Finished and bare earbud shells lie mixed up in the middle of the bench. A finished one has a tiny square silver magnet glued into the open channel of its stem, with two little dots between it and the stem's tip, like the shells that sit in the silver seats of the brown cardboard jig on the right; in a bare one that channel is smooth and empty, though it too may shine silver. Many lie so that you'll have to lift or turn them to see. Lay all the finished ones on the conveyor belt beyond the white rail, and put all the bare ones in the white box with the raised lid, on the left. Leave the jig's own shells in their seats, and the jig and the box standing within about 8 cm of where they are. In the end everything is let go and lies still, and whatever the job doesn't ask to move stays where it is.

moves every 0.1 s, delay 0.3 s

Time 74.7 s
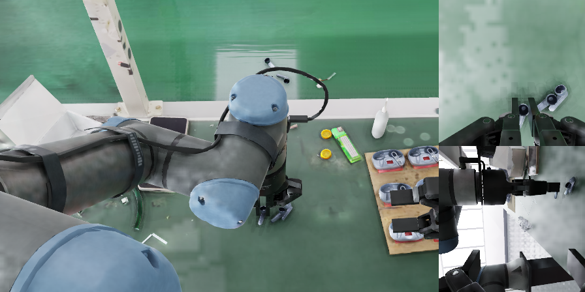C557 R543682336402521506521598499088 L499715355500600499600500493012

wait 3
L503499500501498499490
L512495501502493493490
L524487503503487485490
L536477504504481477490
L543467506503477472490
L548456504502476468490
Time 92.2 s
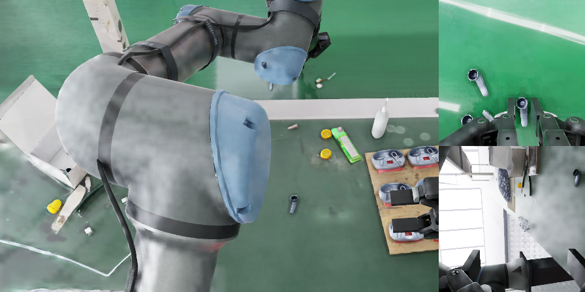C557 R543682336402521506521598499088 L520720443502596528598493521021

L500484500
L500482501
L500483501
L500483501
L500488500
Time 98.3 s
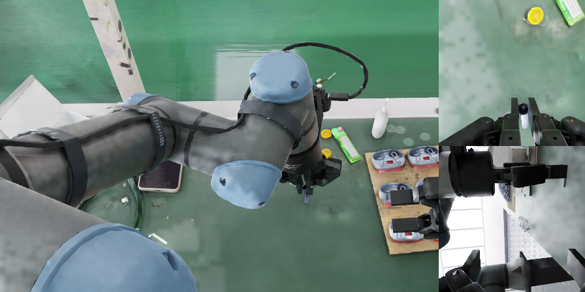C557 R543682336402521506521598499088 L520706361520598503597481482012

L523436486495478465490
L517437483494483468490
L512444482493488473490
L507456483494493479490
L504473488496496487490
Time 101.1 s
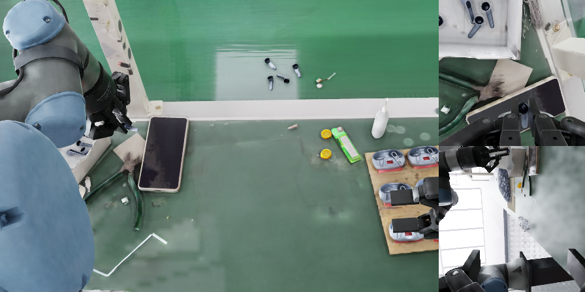C557 R543682336402521506521598499088 L431699391511599512539485591012

L493501498
hold
hold
hold
L500506500
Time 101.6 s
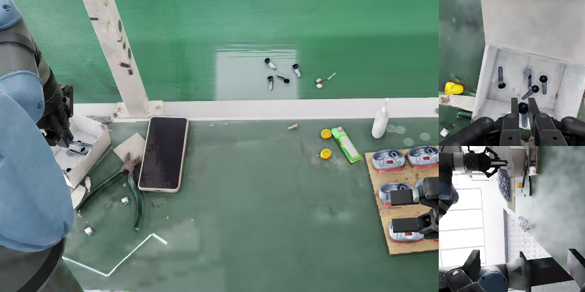C557 R543682336402521506521598499088 L410701387500600500530500595012

L500511500
L500515500
L500514500
L500514500
L500514500
L500514500
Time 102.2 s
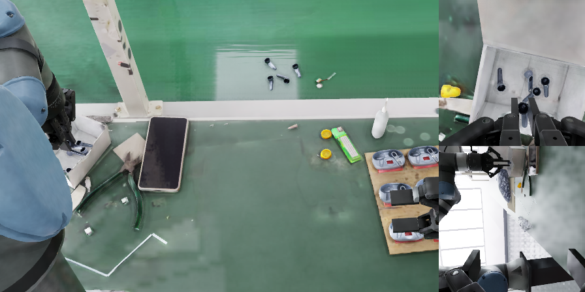C557 R543682336402521506521598499088 L410704387500600500530500595012

L500514500
L500514500
L500514500
L500510500
L500507500
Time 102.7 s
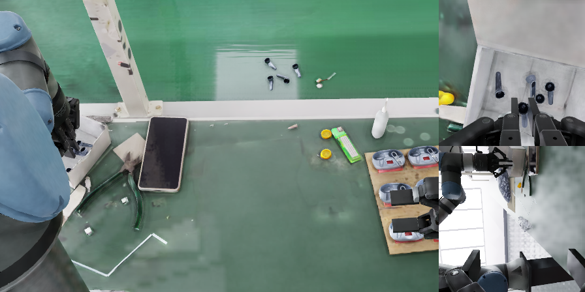C557 R543682336402521506521598499088 L410710387500600500530500595012

L500503501500500500514
L500502501500500500509
L500500501500500500509
hold
L500494500
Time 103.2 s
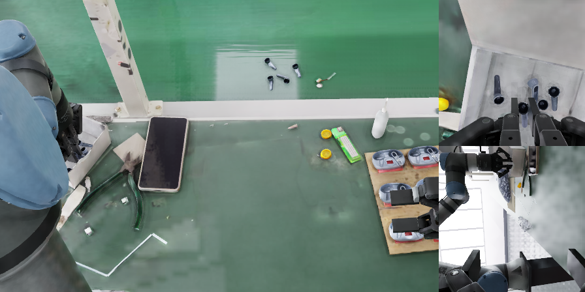C557 R543682336402521506521598499088 L410714387500600500530500595016

L500489500
L500484500
L500483501
L500483501
L500484501
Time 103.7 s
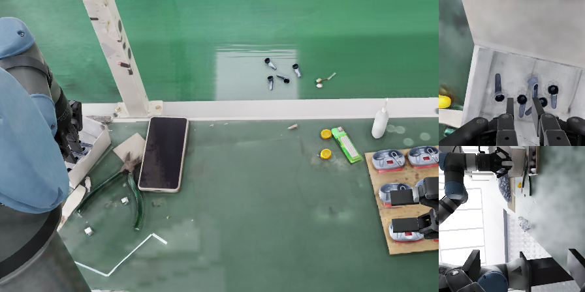C557 R543682336402521506521598499088 L410712387501600499530501595021

L499484501
L500484501
L500483501
L500484500
L499489500
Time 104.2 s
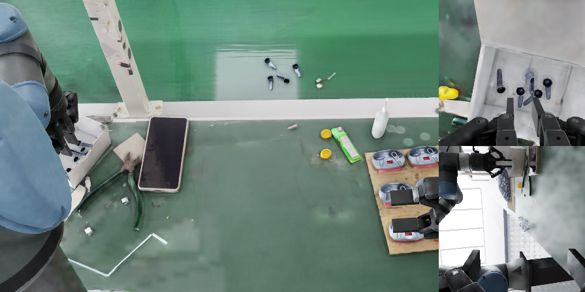C557 R543682336402521506521598499088 L410705387501600499530501595021

L499495500
hold
hold
hold
hold
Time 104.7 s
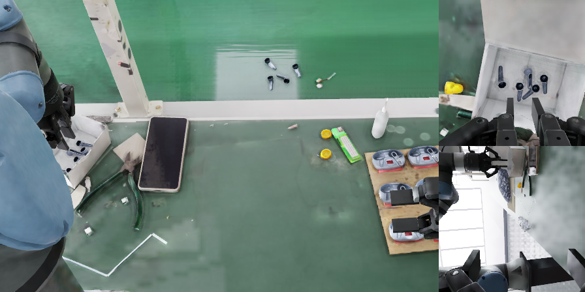C557 R543682336402521506521598499088 L410701387501600499530500595021

hold
L500495499
L500491498
L500488496500500500540
L500488496500500500540
L500489495500500500540
L500489496500500500540
L500489496500500500540
L500489496500500500530
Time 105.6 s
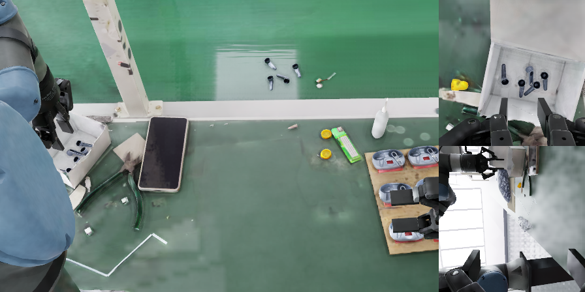C557 R543682336402521506521598499088 L410697386500600500530500595039

L500489495500500500519
L500489495500500500506
L500492497
L500496499
hold
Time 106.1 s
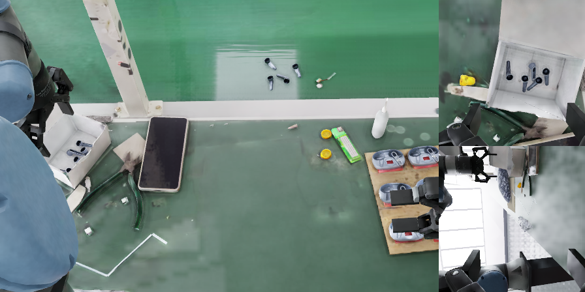C557 R543682336402521506521598499088 L410692384500600500530500595087

hold
hold
hold
hold
hold
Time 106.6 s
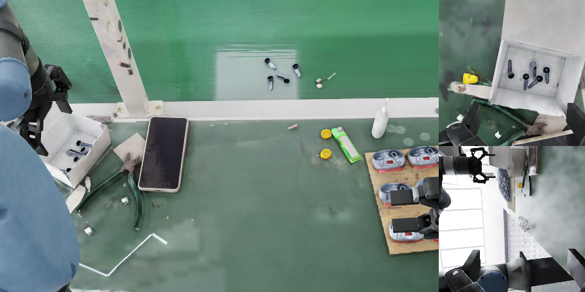C557 R543682336402521506521598499088 L410691383500600500530500595087

hold
hold
hold
hold
hold
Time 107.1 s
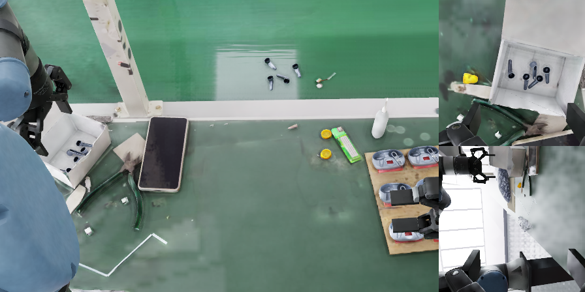C557 R543682336402521506521598499088 L410691383500600500530500595087

hold
hold
hold
hold
hold
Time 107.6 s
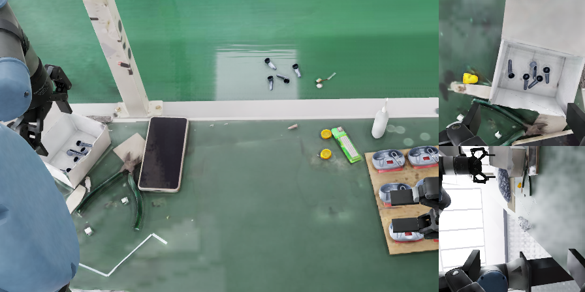C557 R543682336402521506521598499088 L410691383500600500530500595087

done
